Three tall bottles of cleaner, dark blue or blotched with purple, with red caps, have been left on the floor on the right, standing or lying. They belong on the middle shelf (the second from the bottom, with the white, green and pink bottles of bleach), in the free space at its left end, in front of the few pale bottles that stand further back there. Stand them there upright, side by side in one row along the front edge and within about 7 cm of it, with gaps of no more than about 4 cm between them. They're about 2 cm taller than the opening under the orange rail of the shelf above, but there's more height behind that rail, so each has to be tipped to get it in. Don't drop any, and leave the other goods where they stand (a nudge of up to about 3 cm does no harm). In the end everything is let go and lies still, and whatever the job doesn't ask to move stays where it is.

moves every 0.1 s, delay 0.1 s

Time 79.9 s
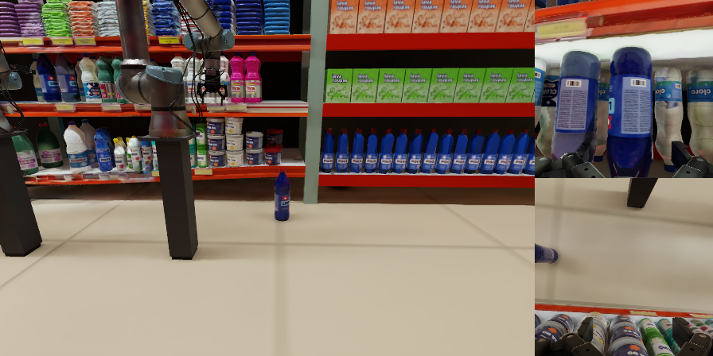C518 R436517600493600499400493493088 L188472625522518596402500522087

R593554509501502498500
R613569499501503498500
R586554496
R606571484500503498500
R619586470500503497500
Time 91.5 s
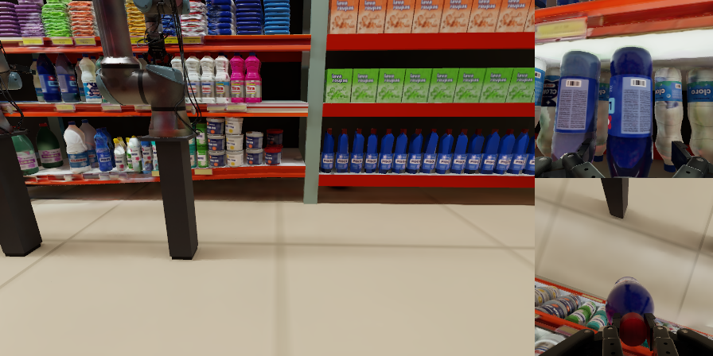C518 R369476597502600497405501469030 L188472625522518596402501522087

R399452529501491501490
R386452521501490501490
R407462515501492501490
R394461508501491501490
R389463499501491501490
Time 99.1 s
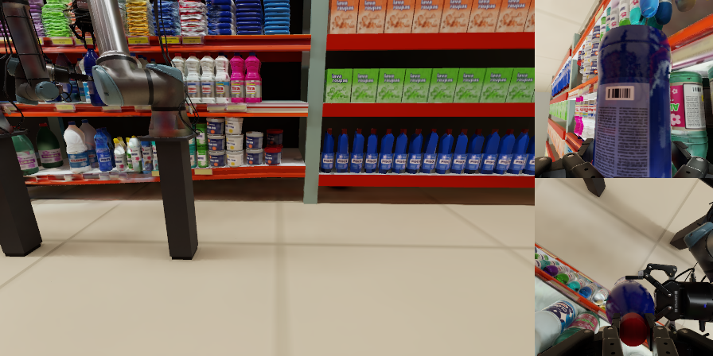C518 R291447597500600500415500447030 L294482600584516553447499585087

L503501501
L501500501500500500460
L501500500500500500460
L501500500500500500460
hold
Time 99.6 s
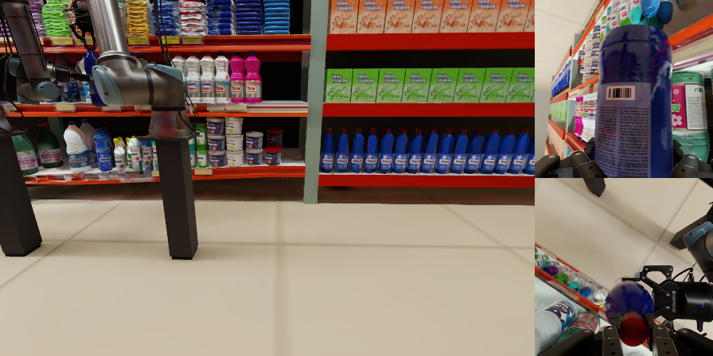C518 R291447597500600500415500447030 L295483601584516552447500585078

R500500500500500500540
R500499500500500500540
R500499500500500500540
R500499500500500500540
R500496499500500500540
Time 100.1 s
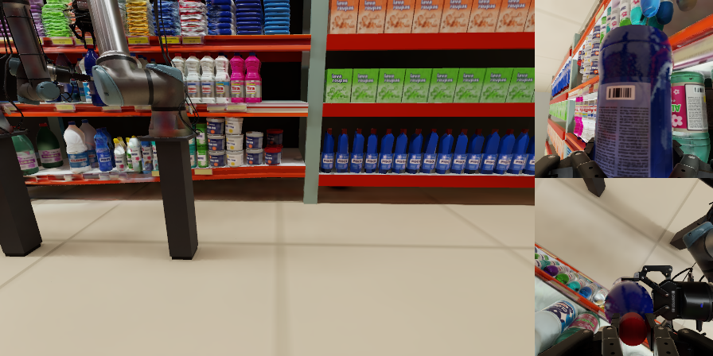C518 R291447597500600500415500447040 L295483601584517552447500585078

R500494498499500500540
R500490497499500500525
R500488497499500500518
R500488497499500500517
R500489497500500499509 L497498499
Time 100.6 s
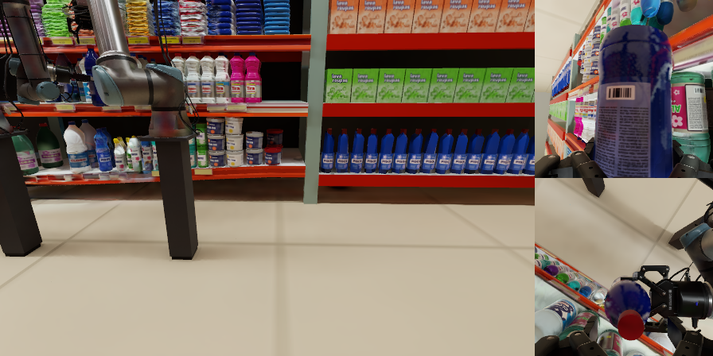C518 R291444596499600500415500447084 L295483601584517552447500585078

R500490497 L495497498
R500492498 L494496498
R500493498 L494495497
R500491498 L491494496
R500488498 L489492495
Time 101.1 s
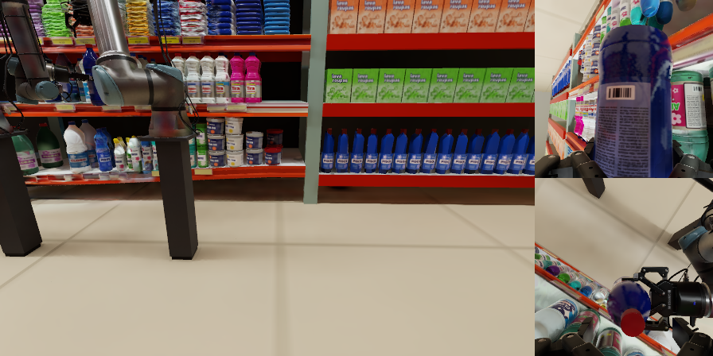C518 R291440595500600501415500447088 L294482600584516552447500585078

R500485497 L487490494
R500483497 L485489493
R500487497 L488491494
R500492498 L492494496
R501497499 L495497498
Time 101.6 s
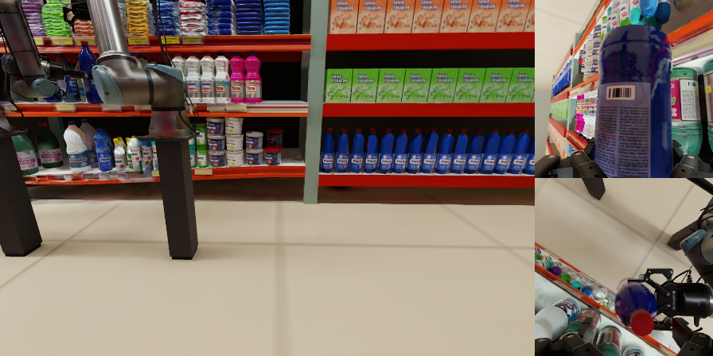C518 R290435594500600501415500447088 L291479598584516552447500585078

L497498499
R501502500 L499499500
R500503501
R500503501
R500502501
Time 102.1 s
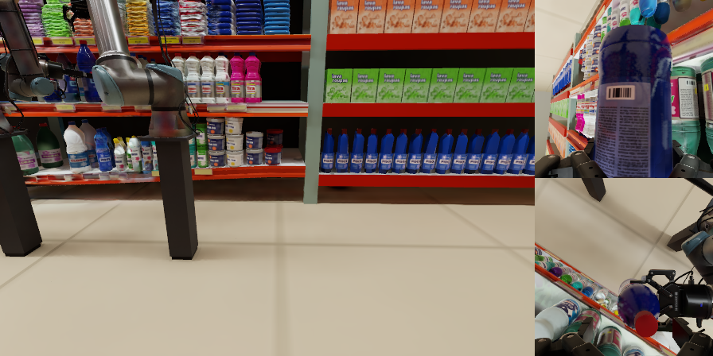C518 R291434594500600500415501447088 L290478598584516552447500585078

hold
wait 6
L492501504500498500490
L470503515499492502490
L437506528497483505490
L398509538495473508490
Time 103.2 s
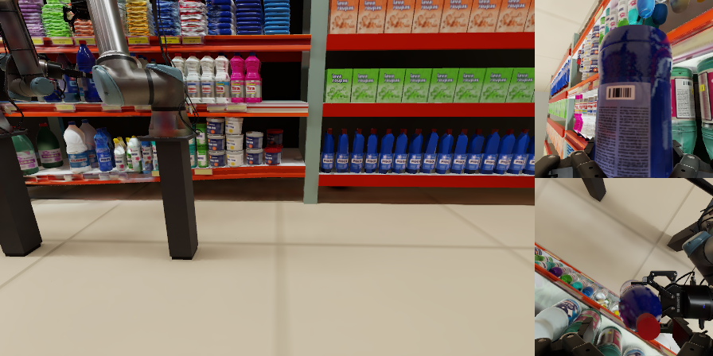C518 R291435594501600500415501447088 L287479599582517554445500583078

L362511540493465510490
L383510531494470508490
L366512521492467508490
L358513508491465508490
L385511502492472506490
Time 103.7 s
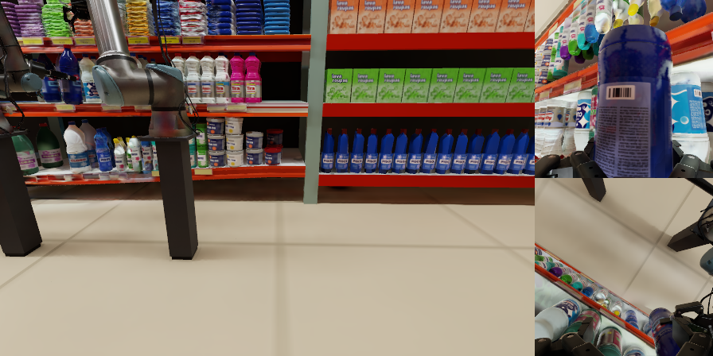C518 R291435594501600500415501447088 L253482609560527575422498563078

L381511492492472506490
L392511485492474505490
L410509483493479504490
L436506486495485502490
L461504490497491501490
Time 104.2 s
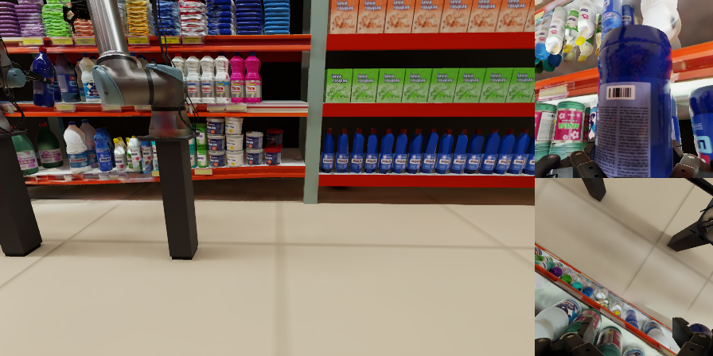C518 R291434594500600500415501447088 L219485607535537586408498539078

L480502494498495501490
L491501497
L496500498
L498500499
hold
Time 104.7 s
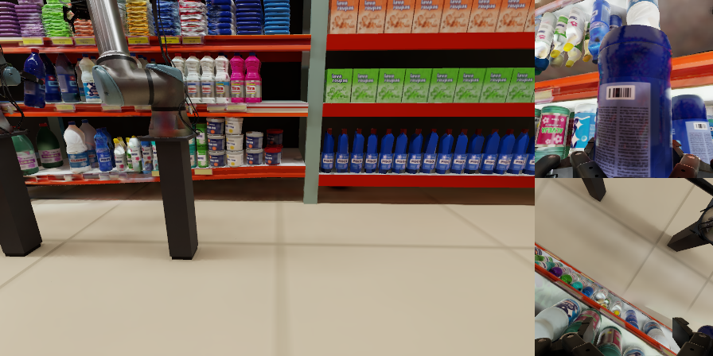C518 R291434594500600500415501447088 L212485605530539587406497533078

hold
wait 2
L488502505499498500490
L456506517497493499490
L413511527494486499490
L373514531491480498490
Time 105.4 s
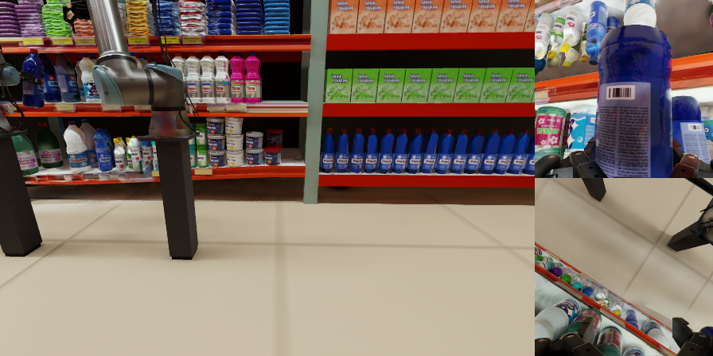C518 R291434594500600500415501447088 L208486606527540587405498531078

L389512525492483499490
L380512517492482498490
L399509508493486498490
L426507504495490498490
L452504501497493499490
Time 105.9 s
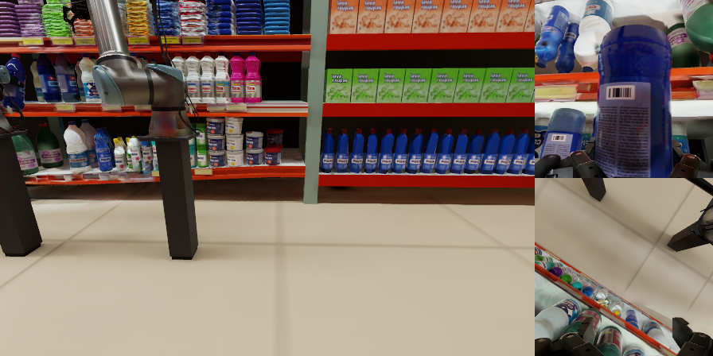C518 R291434594500600500415501447088 L175489612512547588401501513078

L474502500498497499490
L487501500
L494501501
L497501501
hold
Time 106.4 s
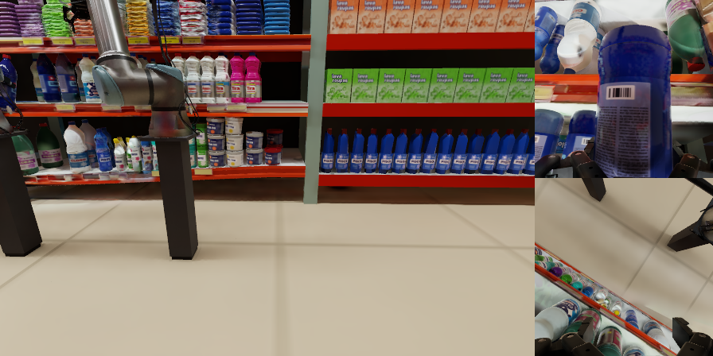C518 R291434594500600500415501447088 L166490612509549587400502509078

hold
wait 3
L502500505498500500490
L502500511496500501490
L502501516493499501490
L502500520492499501490
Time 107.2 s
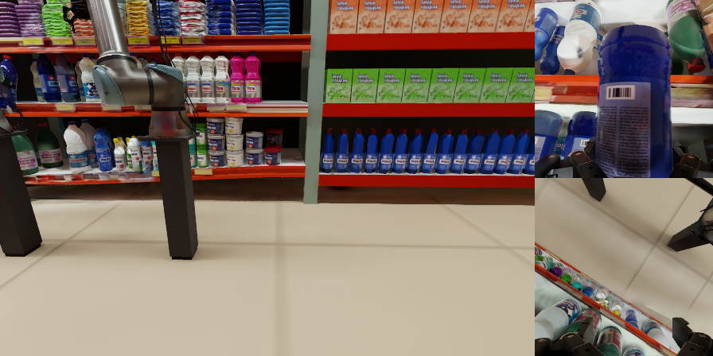C518 R291434594500600500415501447088 L166491613510550586400503509078

L501500522491499501490
L501500523491500501490
L501498523491500500490
L501497523492500500490
L501496523493500501490
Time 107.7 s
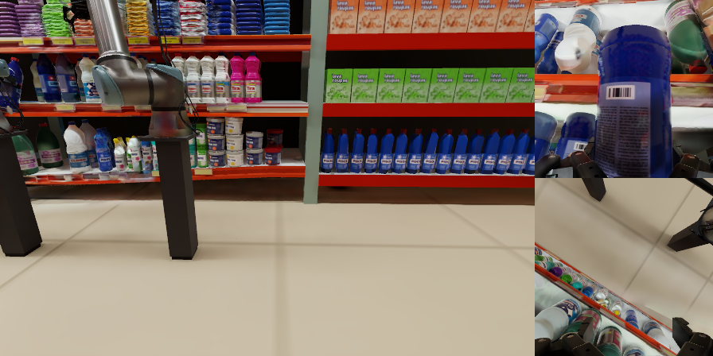C518 R291434594500600500415501447088 L166491620509558581400503509078

L501494523493500501490
L501493523494500501490
L501492522494500500490
L501489521496500500490
L501487520497500500490
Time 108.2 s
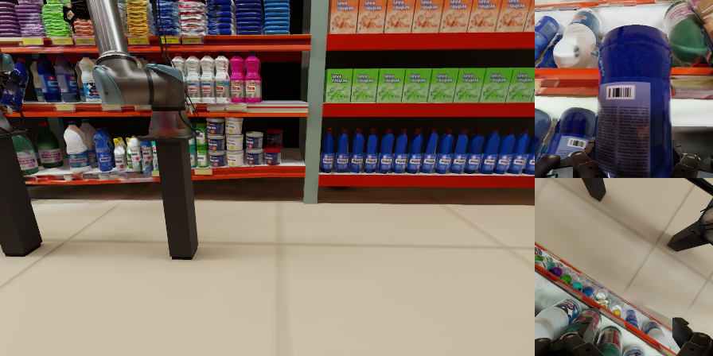C518 R291434594500600500415501447088 L166490627509564577400503509078

L501485519
L501483518
L501482518
L501481517
L501481517
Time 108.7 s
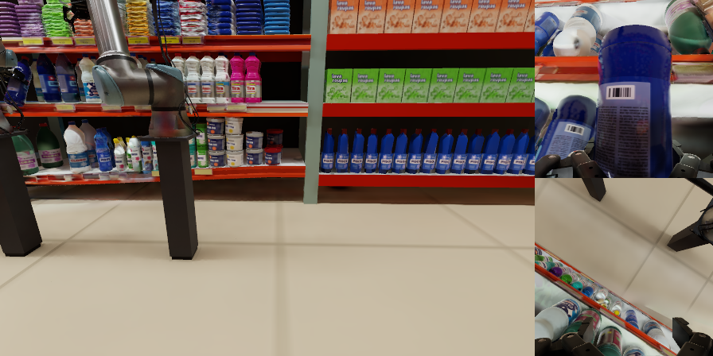C518 R291434594500600500415501447088 L166486632509565575400504509078

L501481517
L501482518
L501482518502499500490
L501484520505499500490
L501486521508499500490
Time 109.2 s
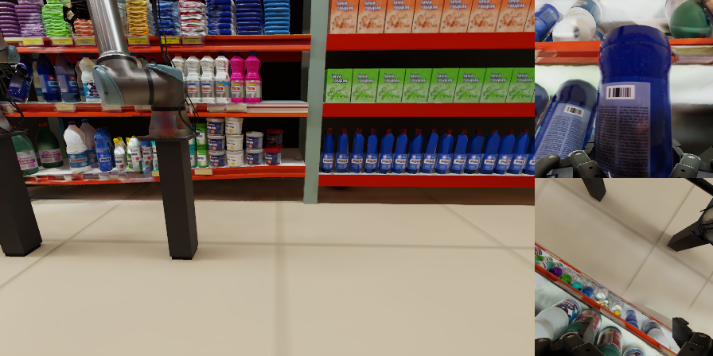C518 R291434594500600500415501447088 L166481637509565576400504509078

L500491517508500500490
L500493517510500500490
L501494516511500500490
L501495515511500500490
L501495515511500500490
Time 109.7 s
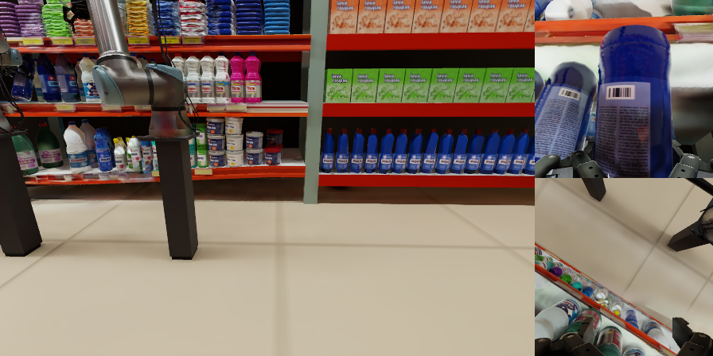C518 R291434594500600500415501447088 L166479643509558581400503508078

L501496514511500499490
L501497513511500499490
L501497512509500499490
L500497511509500500490
L500498510509500500490
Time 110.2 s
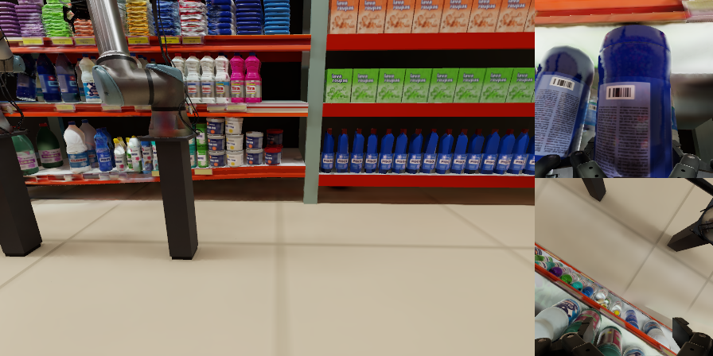C518 R291434594500600500415501447088 L167478647509549587400502509078

L500498510509500500490
L500498509509500500490
L500498508509500500490
L500499507507500500490
L500500506508500500490
